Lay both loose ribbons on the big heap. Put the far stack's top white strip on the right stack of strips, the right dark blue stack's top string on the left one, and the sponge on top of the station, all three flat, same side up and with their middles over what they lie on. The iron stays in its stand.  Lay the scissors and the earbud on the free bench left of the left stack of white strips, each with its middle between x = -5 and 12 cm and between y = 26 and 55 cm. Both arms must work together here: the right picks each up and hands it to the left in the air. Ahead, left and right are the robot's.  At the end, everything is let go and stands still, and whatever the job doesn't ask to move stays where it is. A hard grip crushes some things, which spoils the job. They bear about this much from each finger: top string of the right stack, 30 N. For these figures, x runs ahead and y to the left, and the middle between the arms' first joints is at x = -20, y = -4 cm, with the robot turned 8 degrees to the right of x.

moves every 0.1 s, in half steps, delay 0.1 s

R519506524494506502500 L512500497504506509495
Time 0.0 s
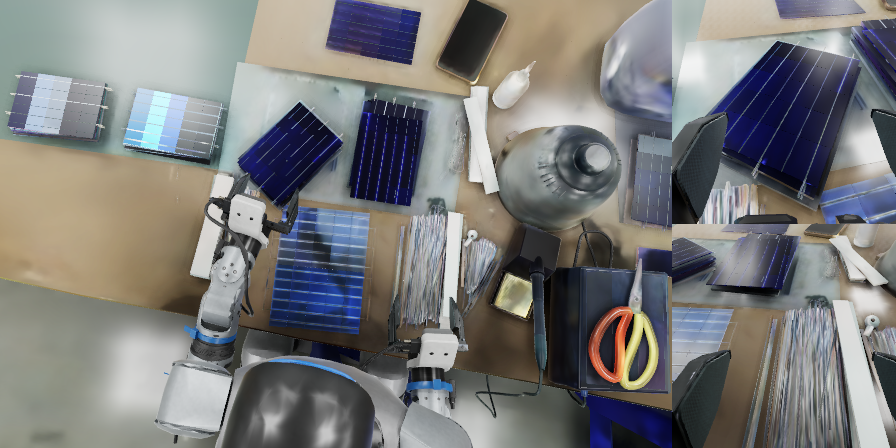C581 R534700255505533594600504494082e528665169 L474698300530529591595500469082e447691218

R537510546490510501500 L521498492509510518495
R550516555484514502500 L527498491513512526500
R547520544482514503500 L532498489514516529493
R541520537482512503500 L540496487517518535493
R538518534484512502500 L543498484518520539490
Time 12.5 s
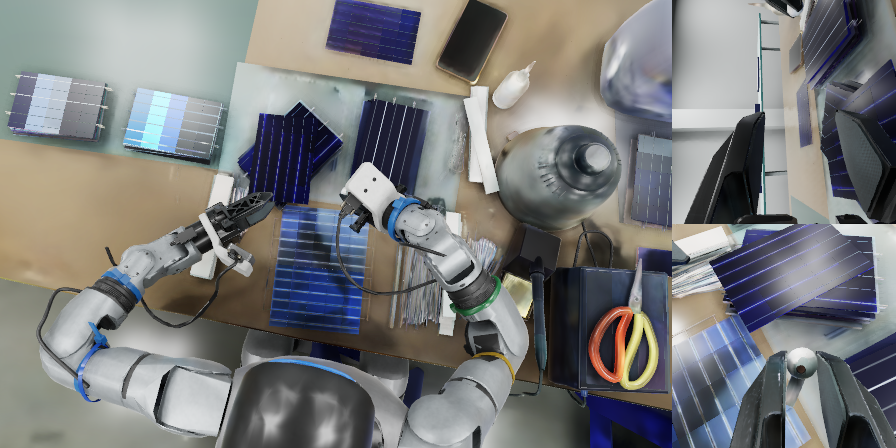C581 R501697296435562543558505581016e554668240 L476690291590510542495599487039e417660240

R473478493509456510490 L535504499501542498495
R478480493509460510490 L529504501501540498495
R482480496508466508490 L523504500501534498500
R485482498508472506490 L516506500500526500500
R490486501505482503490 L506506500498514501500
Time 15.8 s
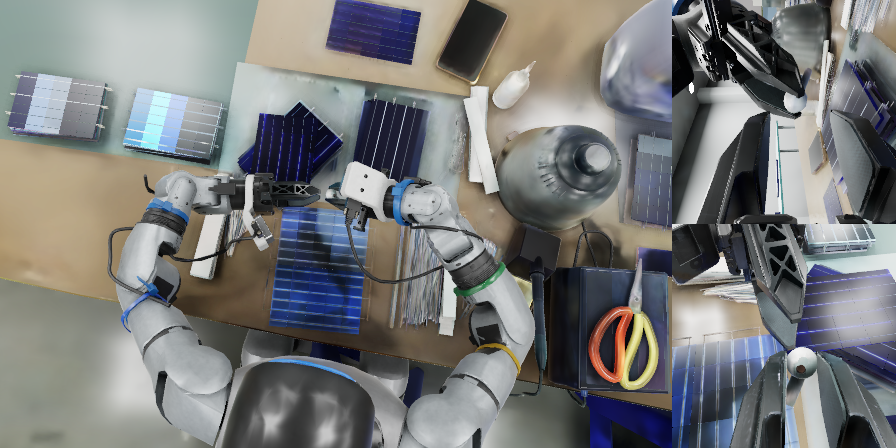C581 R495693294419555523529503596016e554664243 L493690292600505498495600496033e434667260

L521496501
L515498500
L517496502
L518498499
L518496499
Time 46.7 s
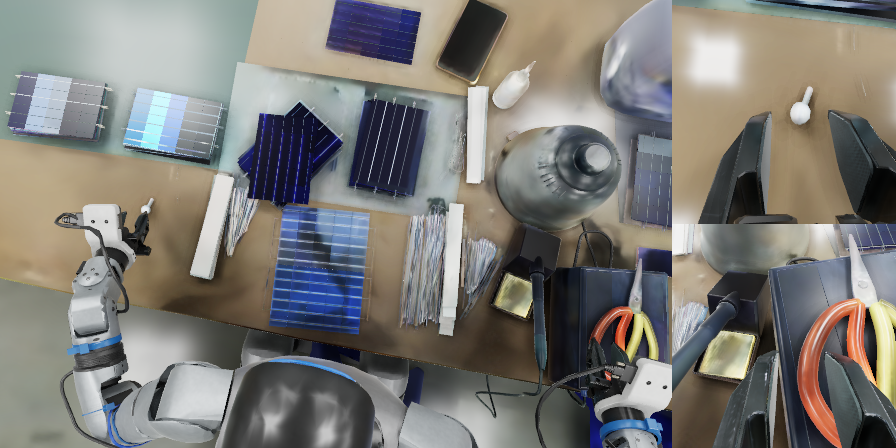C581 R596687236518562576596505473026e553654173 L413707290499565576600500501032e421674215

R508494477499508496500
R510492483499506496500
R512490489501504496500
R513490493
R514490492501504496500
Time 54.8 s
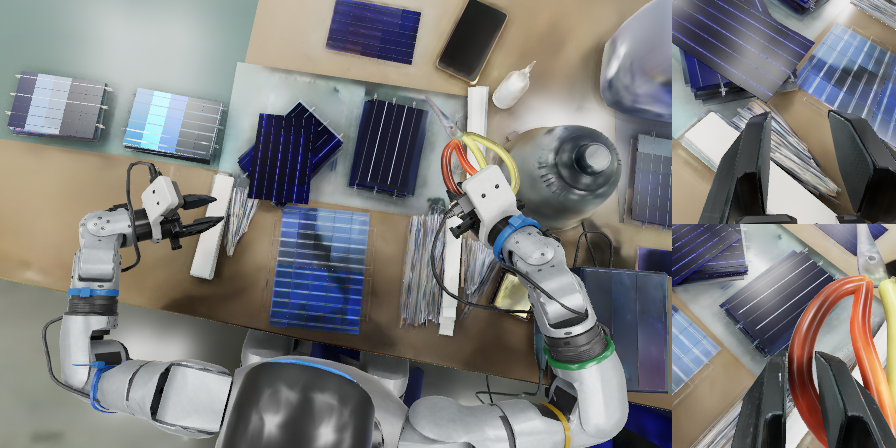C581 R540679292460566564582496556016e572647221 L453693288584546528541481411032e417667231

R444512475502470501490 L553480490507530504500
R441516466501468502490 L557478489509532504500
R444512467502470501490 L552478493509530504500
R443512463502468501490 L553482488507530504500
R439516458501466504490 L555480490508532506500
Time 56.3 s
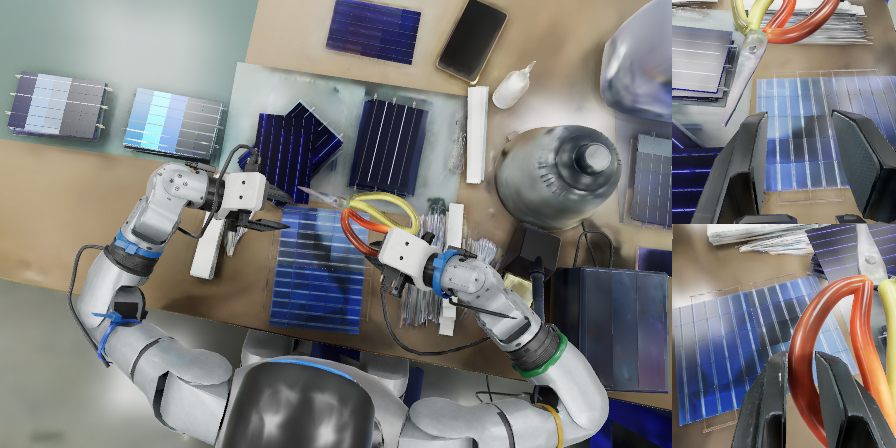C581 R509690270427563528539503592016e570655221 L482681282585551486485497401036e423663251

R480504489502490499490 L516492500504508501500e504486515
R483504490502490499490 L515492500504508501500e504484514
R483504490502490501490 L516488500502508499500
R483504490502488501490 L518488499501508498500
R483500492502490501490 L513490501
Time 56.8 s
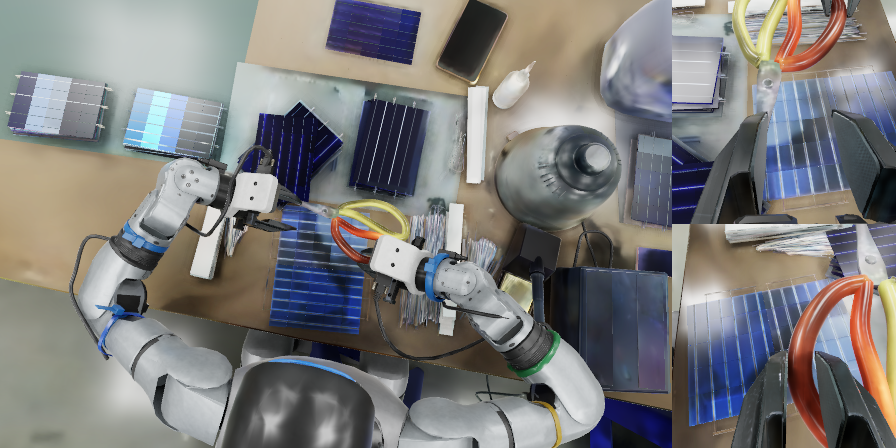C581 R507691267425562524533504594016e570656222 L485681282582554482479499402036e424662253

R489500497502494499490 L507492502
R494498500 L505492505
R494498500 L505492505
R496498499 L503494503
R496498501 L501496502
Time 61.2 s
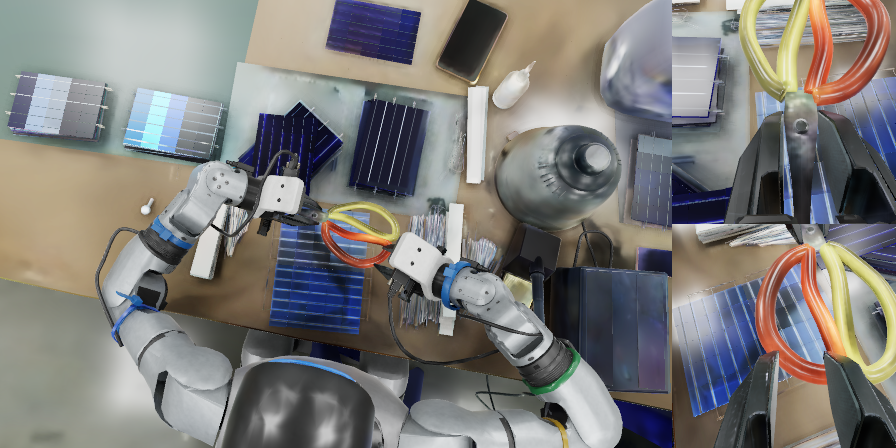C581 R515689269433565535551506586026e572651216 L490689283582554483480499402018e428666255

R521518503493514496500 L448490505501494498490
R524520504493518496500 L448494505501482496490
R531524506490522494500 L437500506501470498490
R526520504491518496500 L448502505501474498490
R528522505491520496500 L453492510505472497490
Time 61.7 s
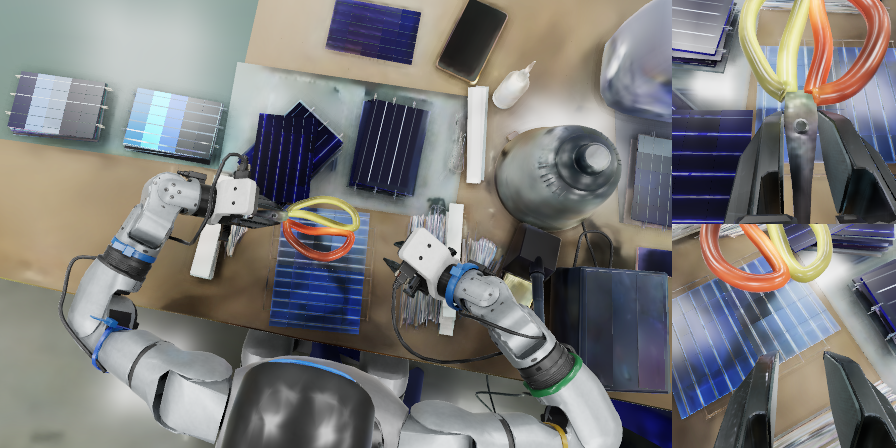C581 R520692270439567541562508578026e572651214 L475690283584554494494498400018e420663246

R532526504491524496500 L445496512503464497490
R538530504490528494500 L424504511502456499490
R538526503490528494500 L426496517505456497490
R537526501490530494500 L426494517507454496490
R535526501490530494500 L422494518508454498490
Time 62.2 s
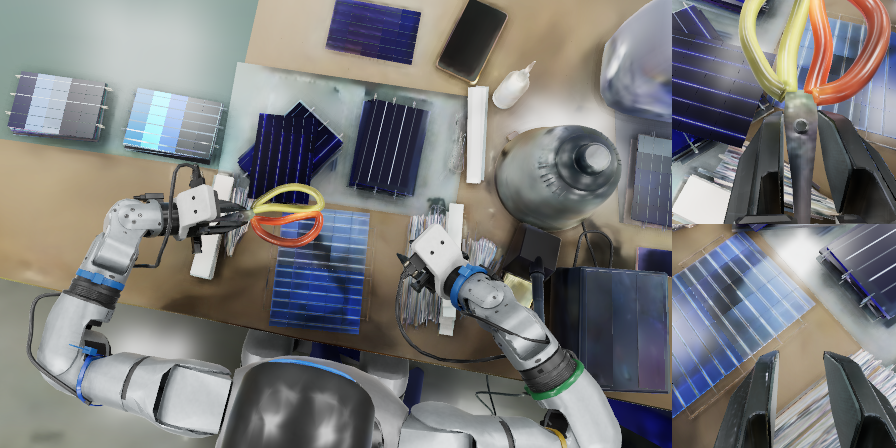C581 R526696272449571549575509566026e572652212 L461693284582555517522497403018e414658235

R535524499492528492500 L422496516506452498490e489482451
R534524495492528492500 L424496516506454498490e494488452
R535524491492528492500 L422502510504452499490
R532522489492528494500 L422502508506452498490
R532520489494528493500 L420506502502452501490
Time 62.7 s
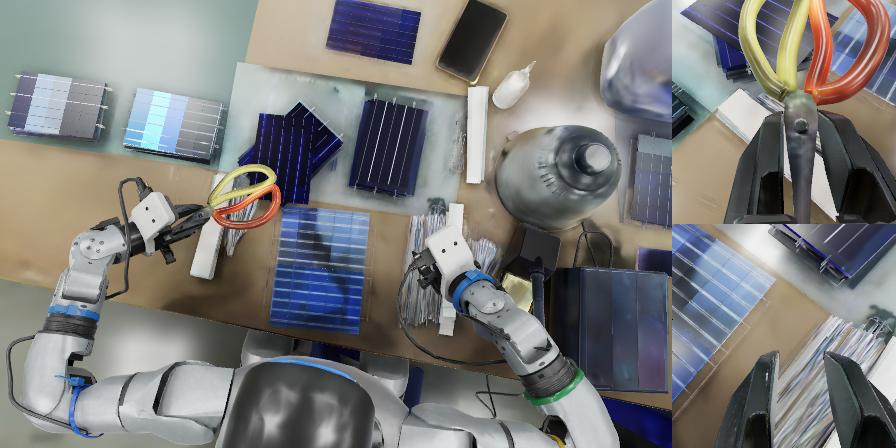C581 R534701272465575556589507546026e571653209 L443694286569553549558499418018e412656222

R530520488494526493500 L419508500502454501490
R530518488496526493500 L420510496501454502490
R529518486496526491500 L421514492500452500490
R529516484496526491500 L420516486498452501490
R527516485496526491500 L421516483498452501490
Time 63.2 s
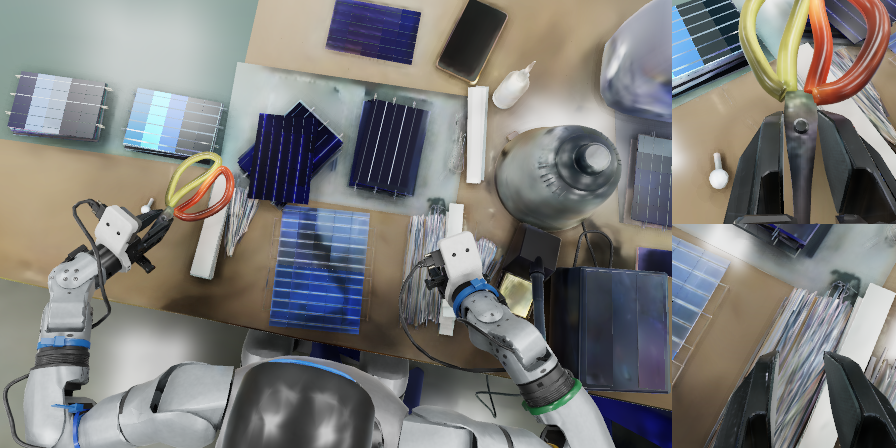C581 R541704270480578560596502529026e571654206 L429696286551552568580500440018e413658214

R528516482496526491500 L421518481499452502490
R528516480496526491500 L420520480499452502490
R527516478496526491500 L421520475496452501490
R527514478496526491500 L421520473496452501490
R527514476496526491500 L422520471496452501490
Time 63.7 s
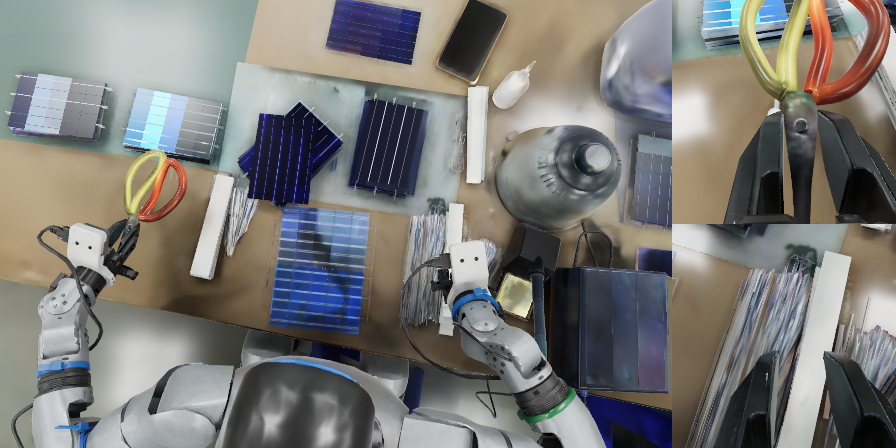C581 R548706267500579561600495507026e570656203 L412700283522551583597500475018e416660207

R526514474496526491500 L422522471496452501490
R524514475497526490500 L420526469494452502490
R524512475497526490500 L417530468494452502490
R523512476497522490500 L427546474496462501490
R522512474496520491500 L436562475496472501490
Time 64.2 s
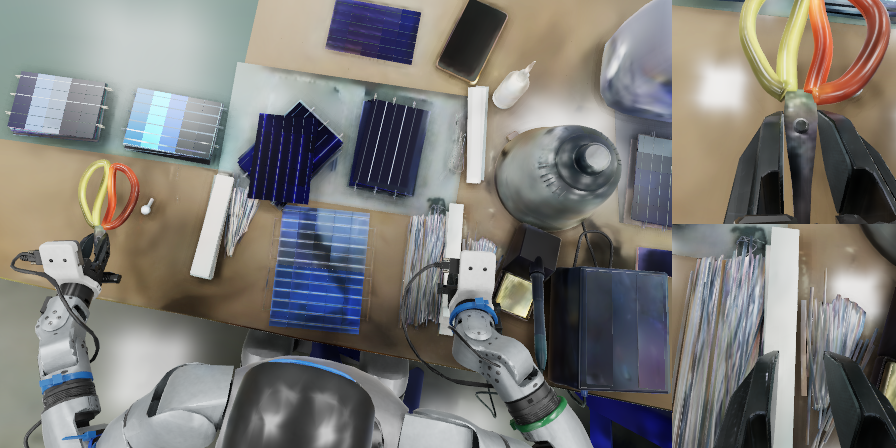C581 R554708263517578560598489486026e568658200 L397704280493551586600498509018e419664205

R515512478496516491500 L453564477495482503490
R519512477496518491500 L469562475491492504490
R520514474496520491500 L484556479491498504490
R525514471495522489496 L492540484493500504490
R524514473497524488500 L495526483493500504490
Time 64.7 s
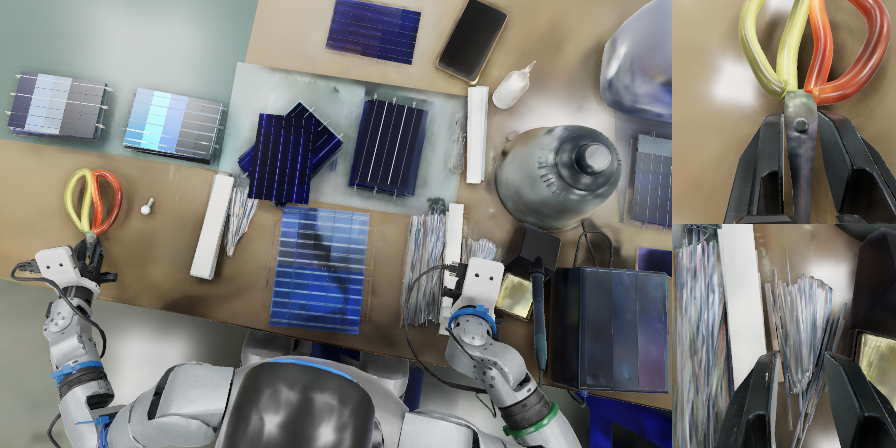C581 R558709260530577556595484472025e567661198 L391714279486551585598498517018e420670208

R524512473496524486500 L496514485493502504517
R523514471495524487500 L498510486493502504517
R527514468495524487500 L498510486493502504514
R527516468495524489500 L498510486492502502500
R525514471495522489500 L500490485
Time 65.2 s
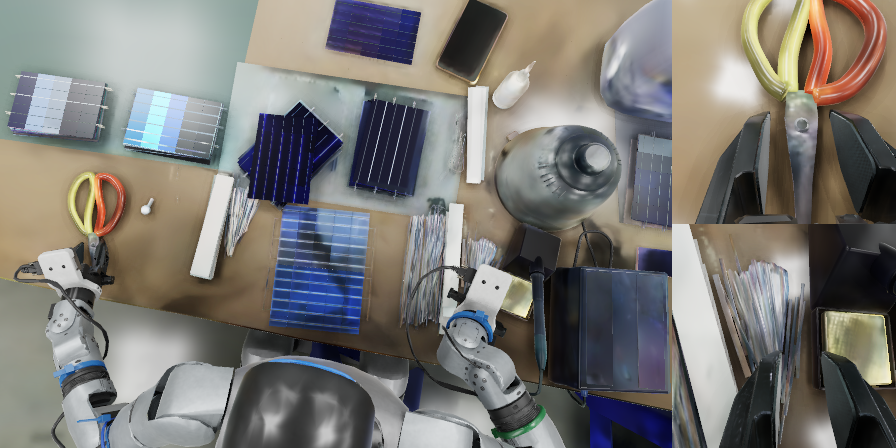C581 R565711255548574547585476453022e564665196 L391716278486552584599499517034e421670208

R521512476495518489500 L498472486
R517510477496516491500 L499458490
R509510481495508495500 L498466501e501492487
R503508487495502497500 L498472501e503496489
R499506490 L497476497
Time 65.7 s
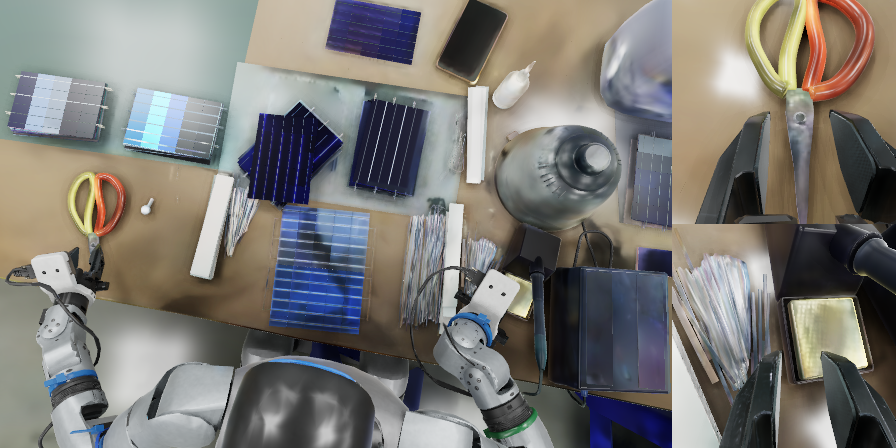C581 R568712252556572542578472444022e562667195 L391711276487554583599500516034e420667205

R498506492 L497476495
R498506492 L497476495
R497506490 L497478497
R498504492 L497478497
R497502497 L497478497
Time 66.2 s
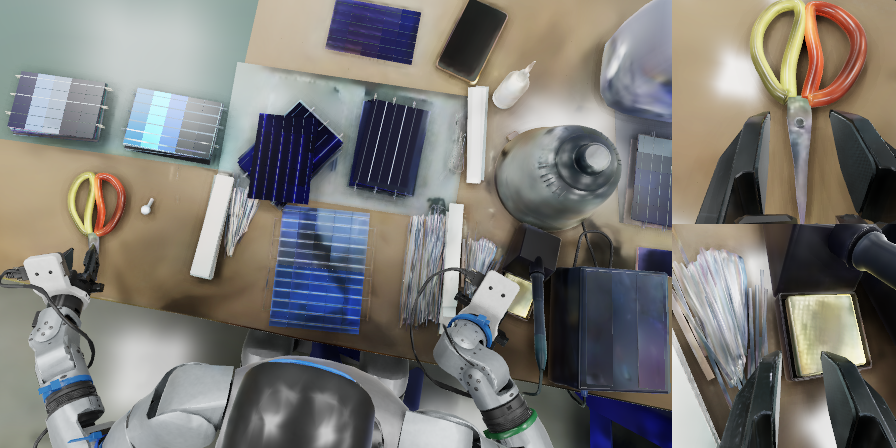C581 R568712251556572540578471444022e562667195 L391707275487554583599500515034e420665203

L497482497
L498488499
L498492499
L496496499
L496496499
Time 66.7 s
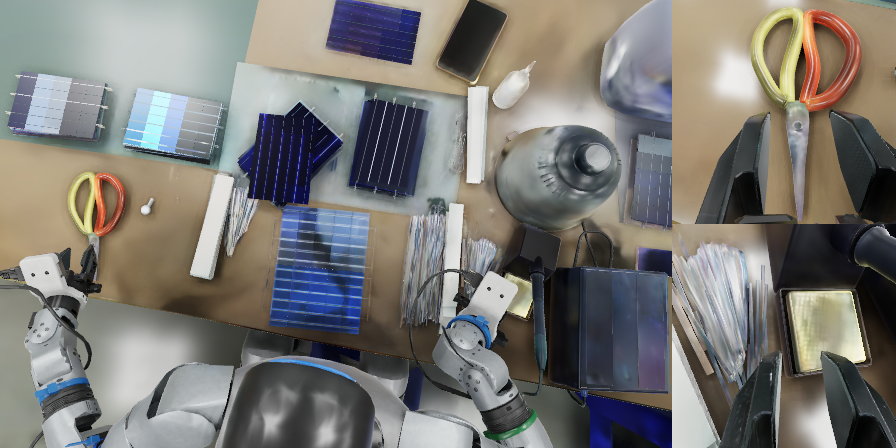C581 R568712251556572540578470445022e562667195 L391705275487554583599500515034e420664203

L498498499
hold
hold
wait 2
R513508493
R524514488500498500500
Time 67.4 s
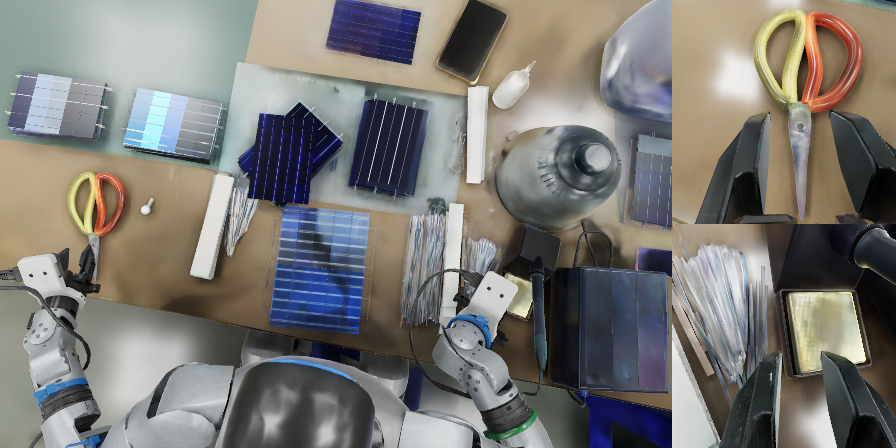C581 R568713251556573541578471445022e562666194 L390704275486553583599500516034e420664203

R532514488
R530508494
R520510497
R514514498
R510516497
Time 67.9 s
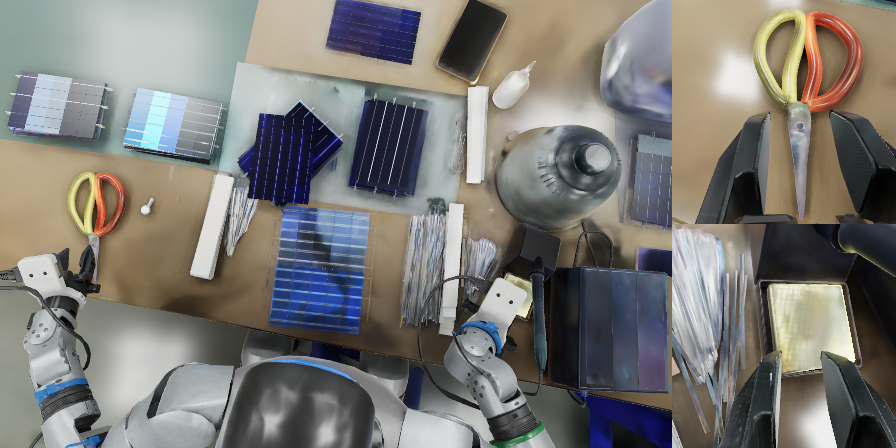C581 R573715249556572541579471446022e563664192 L391704275486553583599500516034e420664203

R505514497
R503506497
R505504497
R509502494
R513502493
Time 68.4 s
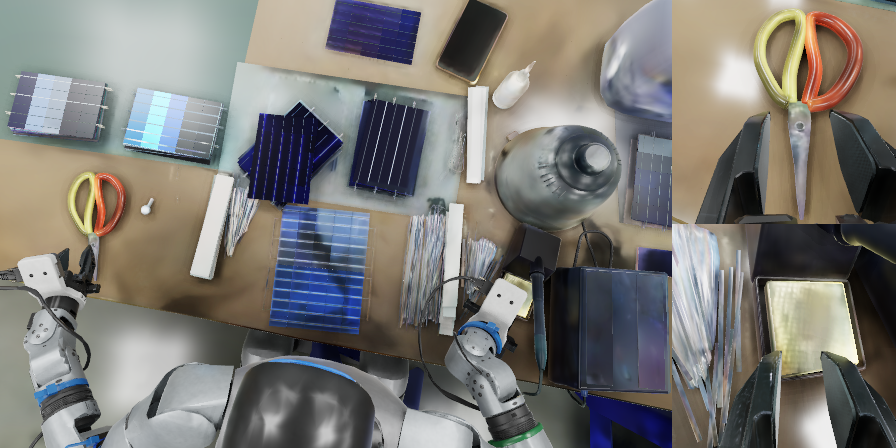C581 R573717249555572541579471446022e562665191 L390705274486553583599500516034e420664203

R515500494
R512500497
R510500497
R508500498
R506500498
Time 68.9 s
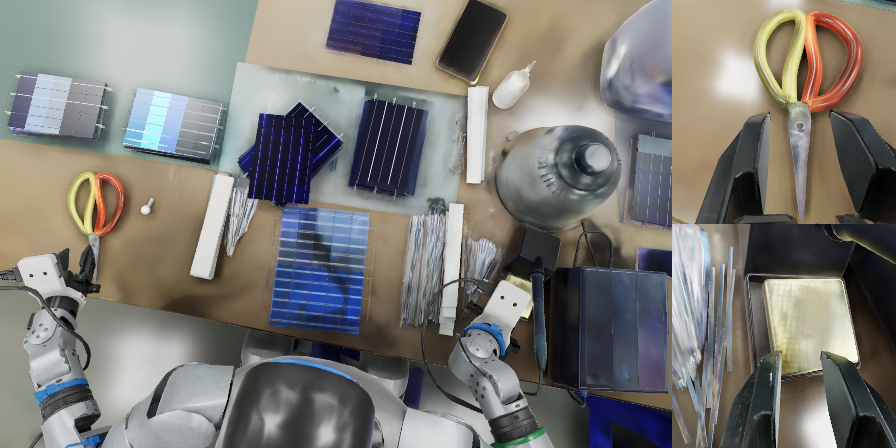C581 R574717248555572541579471446022e562664191 L390705274486553583599500516034e420664203

R506500498
R505500497
R504500499
hold
hold
hold
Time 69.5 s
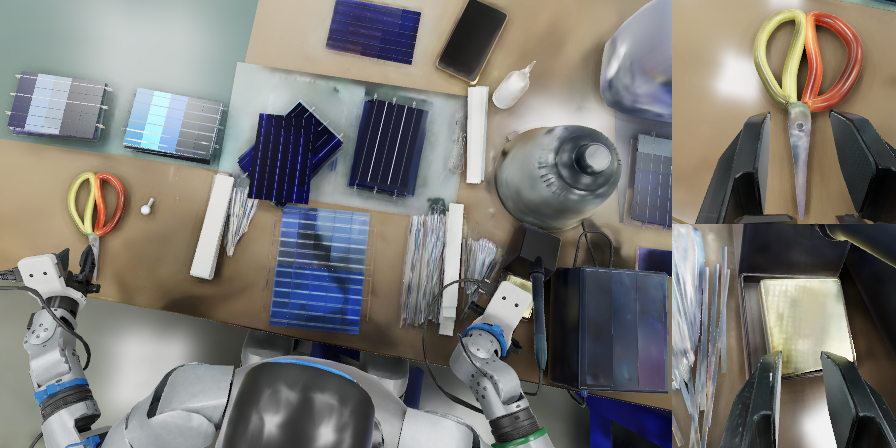C581 R575717248556572541578470445022e562664191 L390705274486553583599500516034e420664203

hold
R495492503
R491486504
R483490506
R481498507
R486508504
R491514498
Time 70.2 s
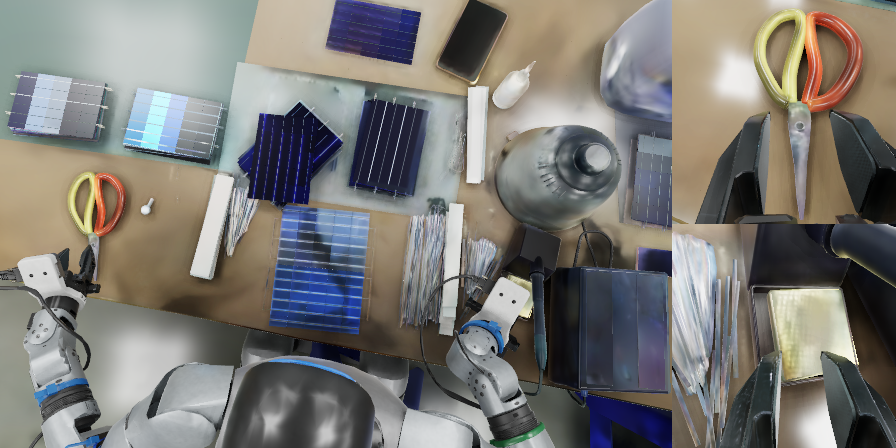C581 R573716250556572541578471445022e562665192 L390705274486553583599500516034e420664203

R499516496
R499516498
R501510498
R505504497
R507500494
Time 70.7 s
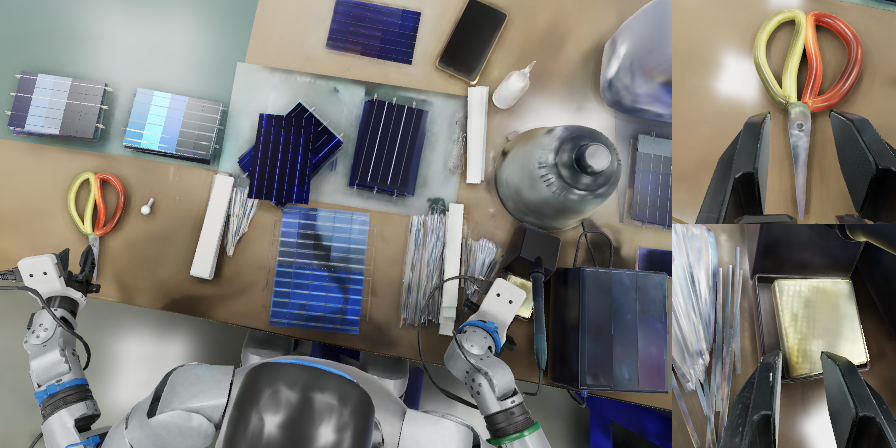C581 R573718249556572541578470445022e562665191 L390705274486553583599500516034e420664203

R511498493
R509490496
R509482496
R504476493
R501476489
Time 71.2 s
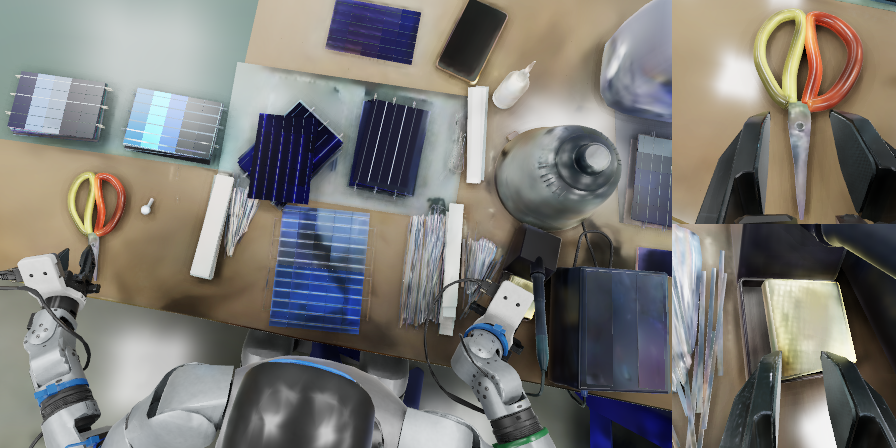C581 R576716248556572541578470446022e563663190 L390705274486553583599500516034e420664203

R498480486
R497486482
R499490482
R500492484
R500496485
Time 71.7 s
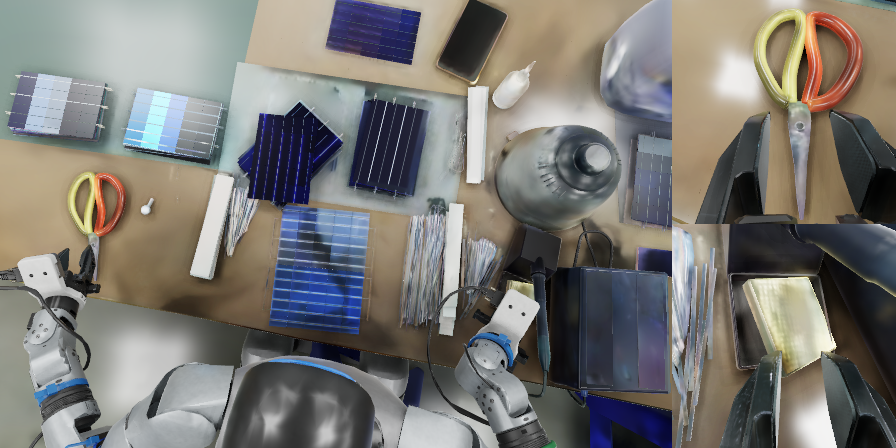C581 R576713244556572541578470445022e563658187 L390705274486553583599500516034e420664203

R500498484
R502500485
R503500487
R503502489
R503506487
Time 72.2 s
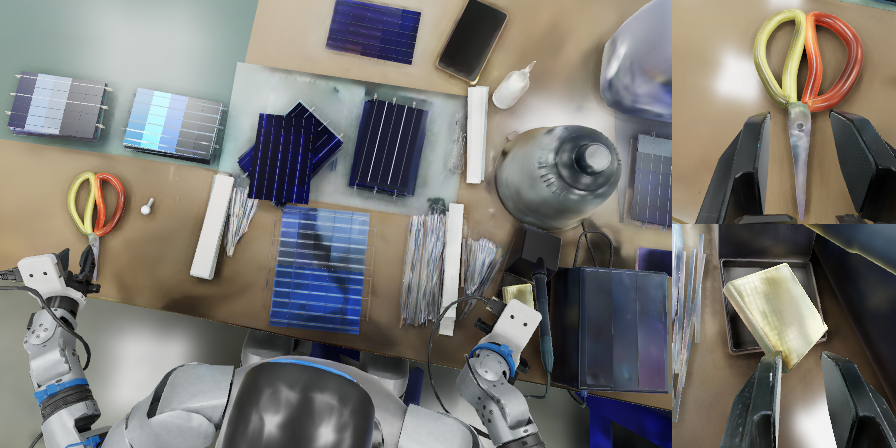C581 R576713241556572541578471445022e562656184 L390705274486553583599500516034e420664203

R499510490
R496514493
R489510490
R485504491
R481498492
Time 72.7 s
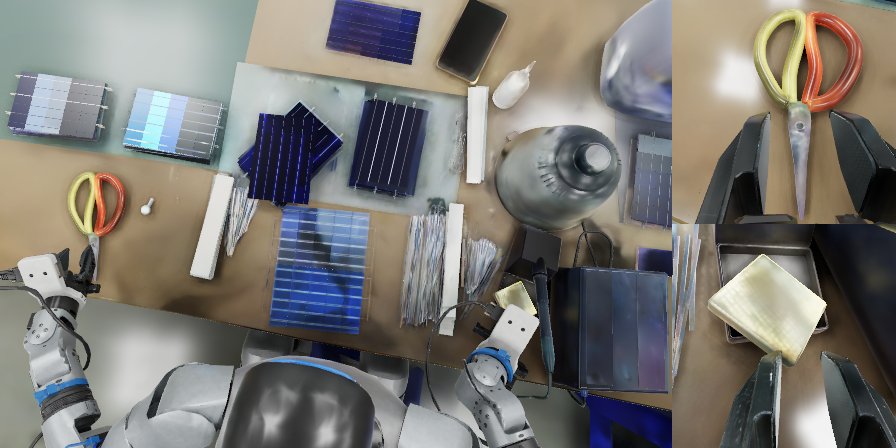C581 R576714239556572542578470445022e561657183 L390705274486553583599500516034e420664203

R480498493
R481498492
R488500493
R492502494
R495504495
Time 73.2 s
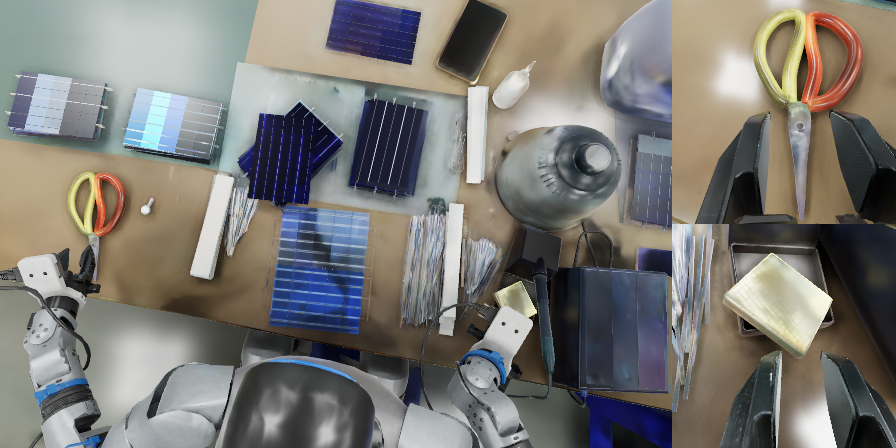C581 R573713239556571542578470445022e560657182 L390705274486553583599500516034e420664203

R495504495
R495504495
R497502497
R497502497
hold
R492498502509510502515
R489496505519522501515
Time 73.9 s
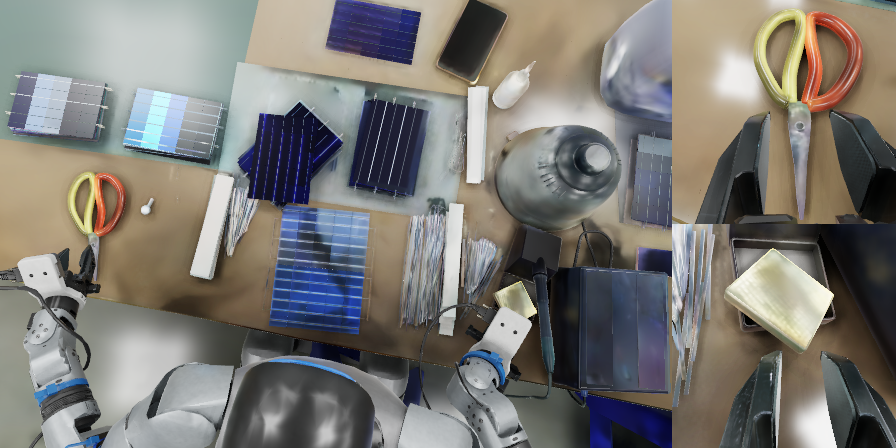C581 R572714238556572541578471444028e559659182 L391705274486553583599500516034e420664203

R486492510527530499526
R487492512529532499519
R489494513529532499522
R489498513527534499513
R493504514526534497515
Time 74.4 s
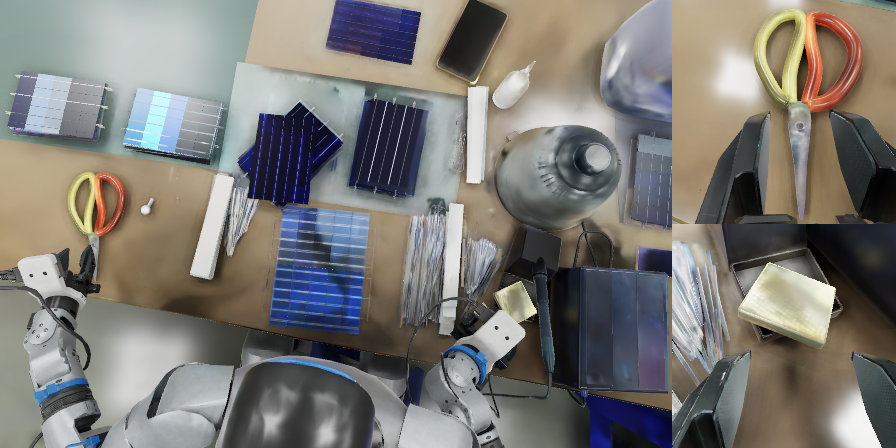C581 R569713241566564540561486422064e551669181 L391705274486553583599500516034e420664203

R493506514526534497510
R505512517524530498512
R512514522522528498507
R528516522514518498500
R539516521508508498500e492516519
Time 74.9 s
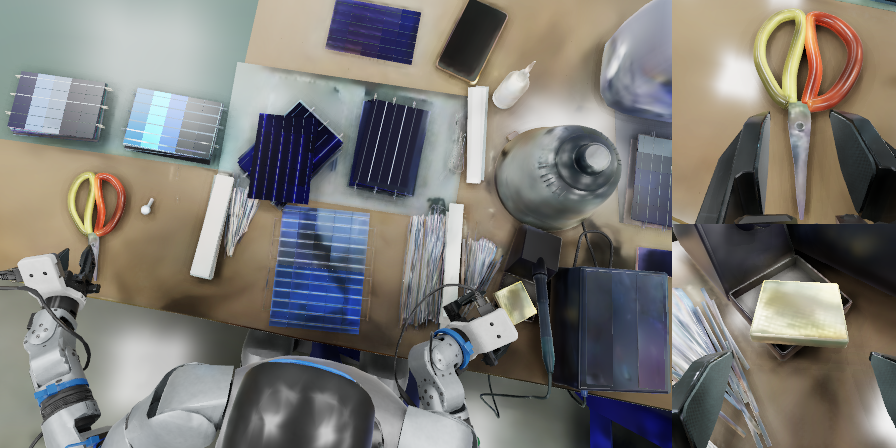C581 R569716245574558534542499409079e543677185 L391705274486553583599500516034e420664203

R530510513e498506509
R514506507
R501502504500498500494
R499502504501498502494
R497500505501498502488
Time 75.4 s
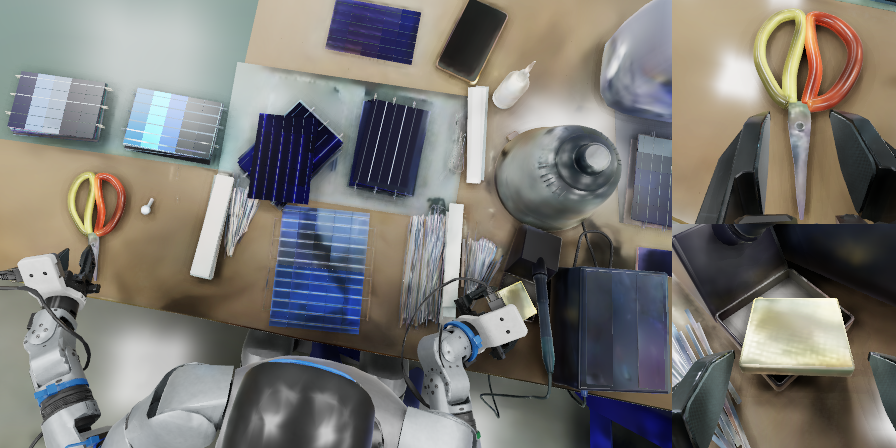C581 R574717247576556533540500408076e542679187 L391705274486553583599500516034e420664203

R497500505501498502488
R499500504500498500488
R499498502502500499488
R490486503502498499488
R484474500500498500489
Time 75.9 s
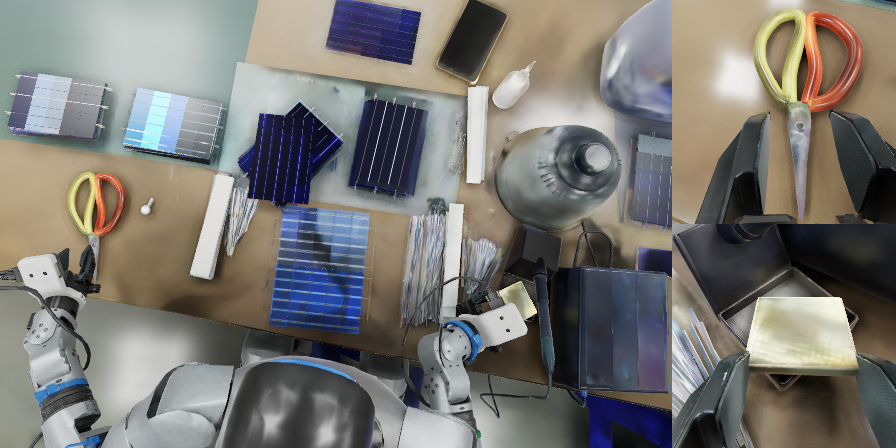C581 R573717248575557534541501409055e542679187 L391705274486553583599500516034e420664203

R470470512499490498493
R463476518499484498500
R464484520499482498500e487504499
R477488514501486498500e487504499
R481492513501490498500
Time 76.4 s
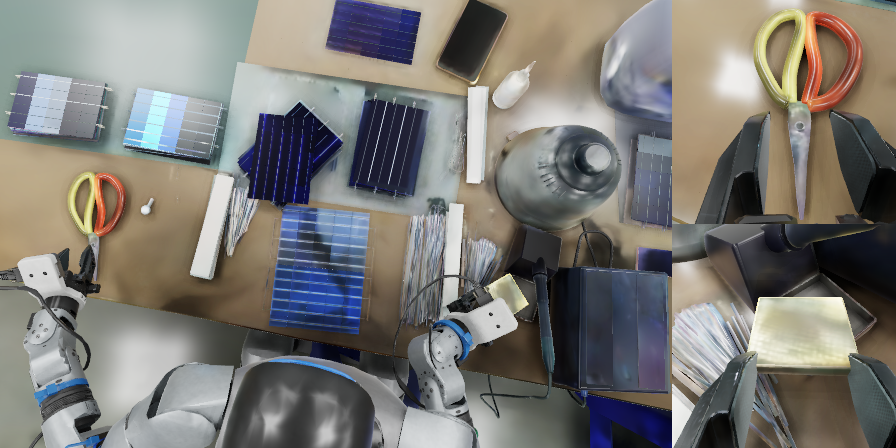C581 R567712251572556540548501412049e542679187 L391705274486553583599500516034e420664203

R485492512501490496500
R483494513499490498500
R483494513499490498500
R485492512501490498500
R484494510501490498500
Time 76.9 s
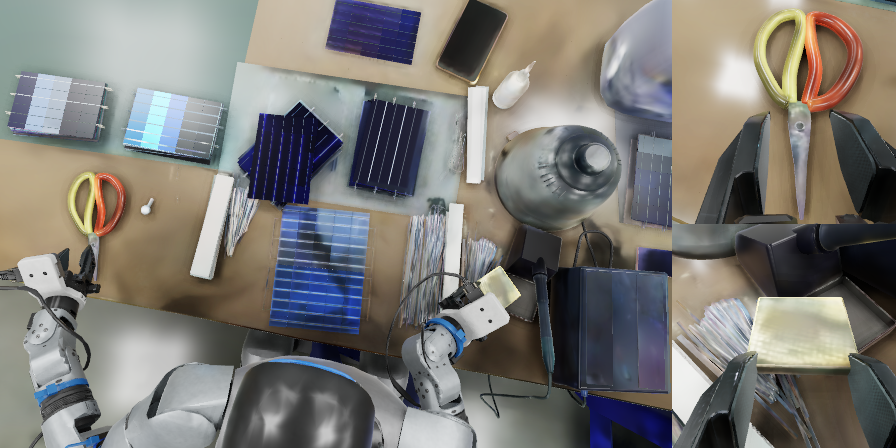C581 R564711254570555546555501416049e541680188 L391705274486553583599500516034e420664203

R484492510501492498500
R487496507500494500500e488504501
R493496504e487504499
hold
hold
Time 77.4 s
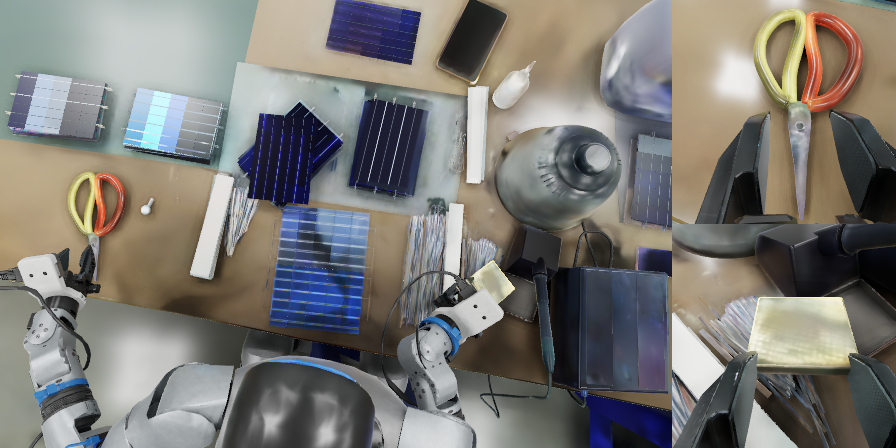C581 R562710255568554549558501419049e540681188 L391705274486553583599500516034e420664203

hold
hold
R496480526502488491500
R493462551503476481500
R499442566502466475500
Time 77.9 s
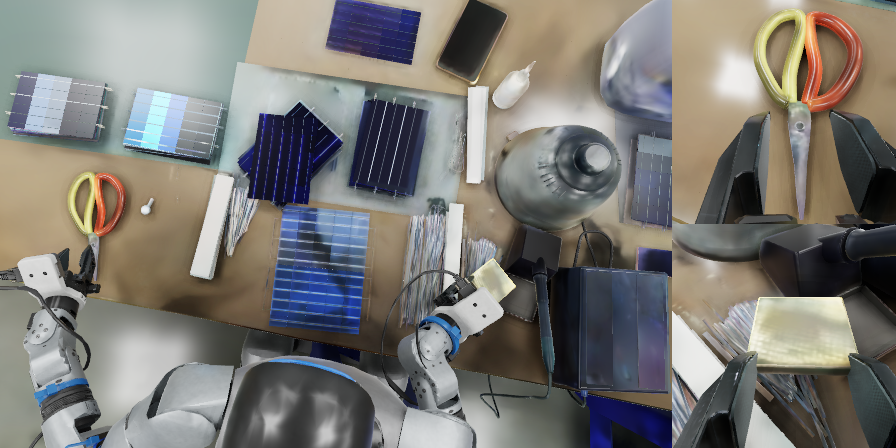C581 R562707259567550554563499422049e543680190 L391705274486553583599500516034e420664203

R503438565500464475500
R531424546499468480500
R553416530498474486500
R575410509498482492500
R581408502499486498500
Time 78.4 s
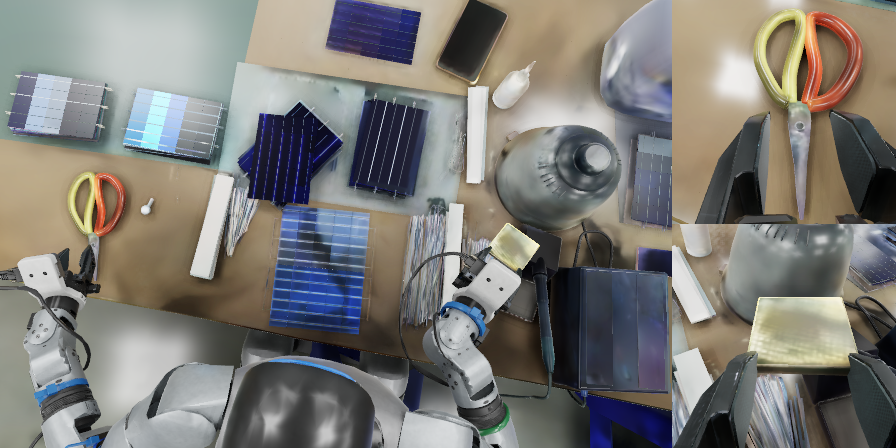C581 R570691269560541569578487439049e555674194 L391705274486553583599500516034e420664203

R590412489500490500500
R594414482502492501500
R592434472505494503500
R586448465507494504500
R579460461509494504500
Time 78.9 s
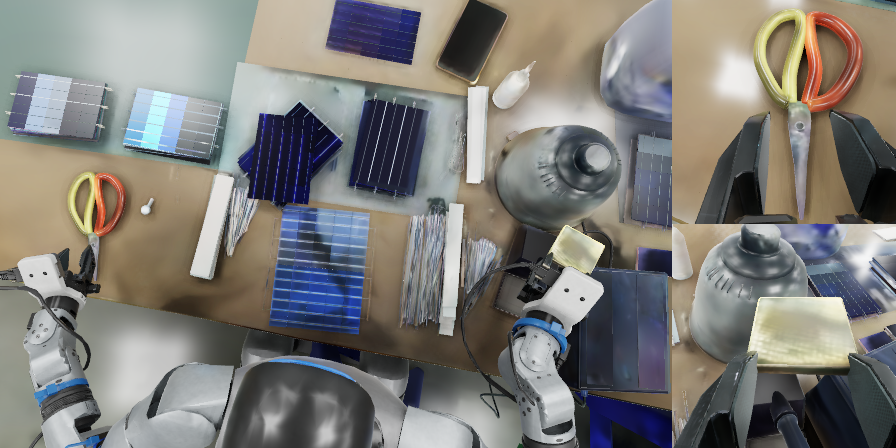C581 R586679264554544572583487446049e563659187 L391705274486553583599500516034e420664203

R575474454509496502500
R570490444507496504500
R565498442507496504500
R563506440507496504500
R560510439507496504500
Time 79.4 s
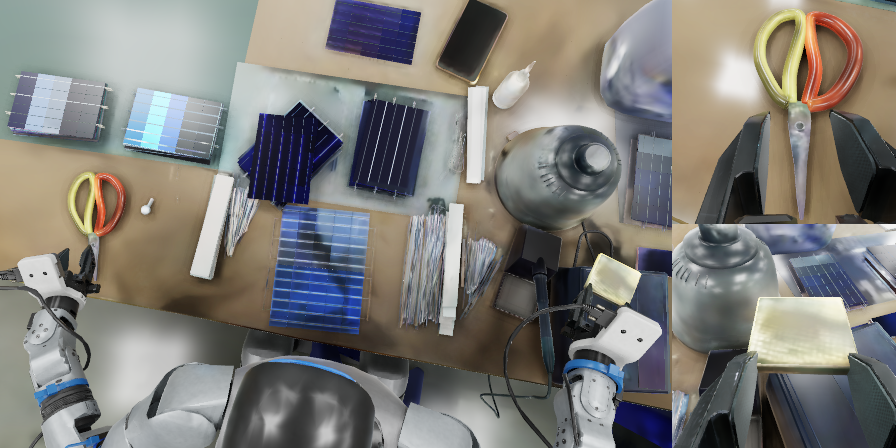C581 R599680252545546577587495451049e556656177 L391705274486553583599500516034e420664203

R560516437505498505500
R555528442507496502500
R549542450511496501500
R539542459509496502500
R528542472506498500500
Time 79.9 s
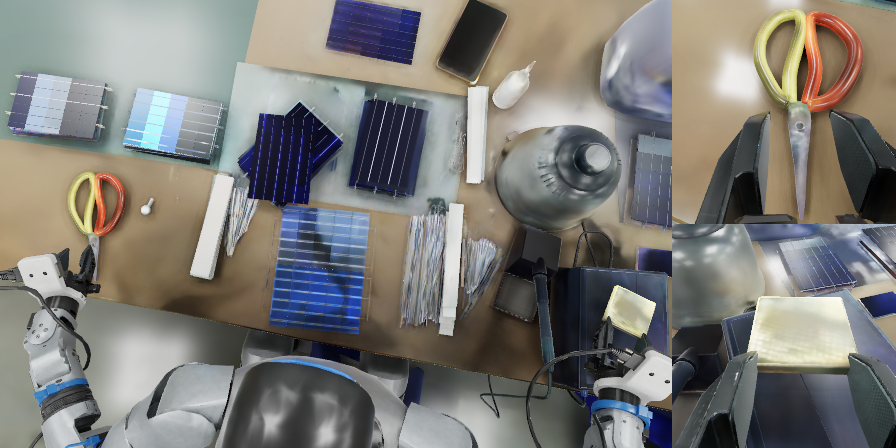C581 R606688242540544581589502455049e553658175 L391705274486553583599500516034e420664203

R520542480506498498500
R513528488
R512510489
R511494493
R511492493501504498525
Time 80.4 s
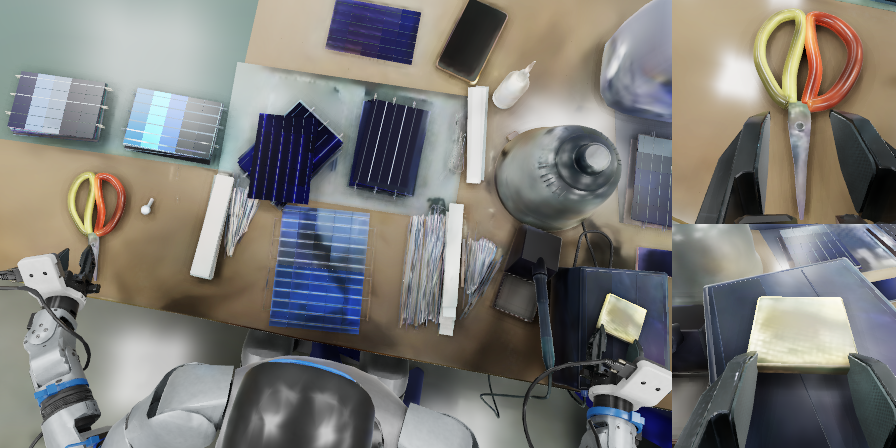C581 R608695240537542583591503458049e552662177 L391705274486553583599500516034e420664203

R513492493501504498525
R513492495501504498516
R511492495
R503456487
R498422476
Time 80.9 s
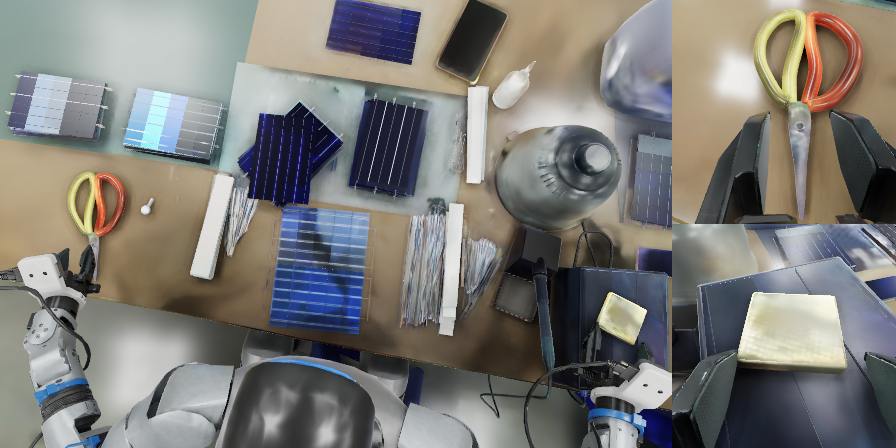C581 R609694238539542582590502456073e552661176 L391705274486553583599500516034e420664203

R496432485
R496462501
R499488504e499508502
R499496502
hold
